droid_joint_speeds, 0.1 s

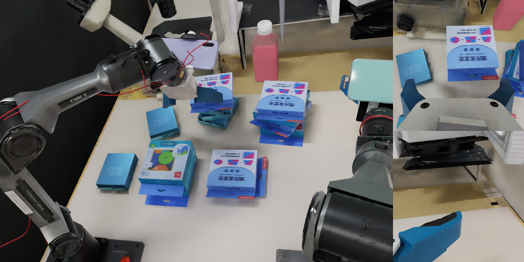R joints -19 61 -18 -13 -23 148, 370 -379 166, 93 -24 -29, -25 -97 1, 128. L joints -46 98 -85 29 61 77, 360 52 149, 55 -1 -84, 4 -100 4, 128. Camera -256 -188 761, 62 26 -74, 16 -97 -21

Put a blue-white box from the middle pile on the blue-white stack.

[0.00, 0.00, 0.00, 0.00, 0.00, 0.00, 0.00, 0.24, 0.96, -1.51, -0.12, 0.40, 0.41, 0.00]
